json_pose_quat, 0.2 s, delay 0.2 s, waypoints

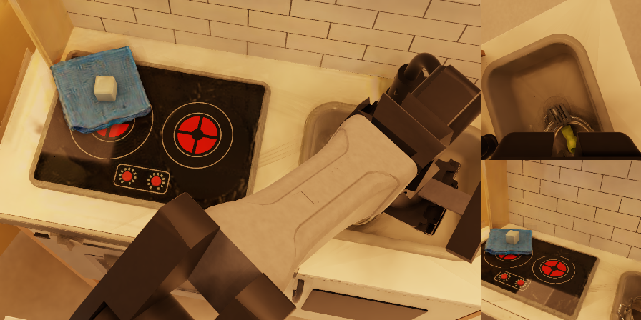R 368 -257 45, 12 -32 -94, -92 32 -23, 0. Camera 97 -145 780, 35 6 -94, 18 -98 0
{"arm": {"position": [0.368, -0.257, 0.045], "rotation": [0.042, 0.556, -0.812, 0.170], "gripper": 0.000}}

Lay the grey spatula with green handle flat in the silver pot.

{"arm": {"position": [0.365, -0.238, 0.044], "rotation": [0.021, 0.620, -0.764, 0.176], "gripper": 0.030}}
